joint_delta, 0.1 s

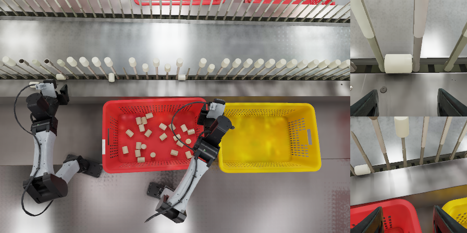R joints -12 90 93 -38 -19 -11, 454 -275 210, 83 16 -53, 18 -98 -2, 47. L joints 34 70 48 -9 11 7, 337 420 93, 81 30 -50, 35 -94 -1, 56. Camera 202 -146 1081, 18 0 -98, 32 -95 6

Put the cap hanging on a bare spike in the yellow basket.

R509556504608447507499 L508522494534516500500
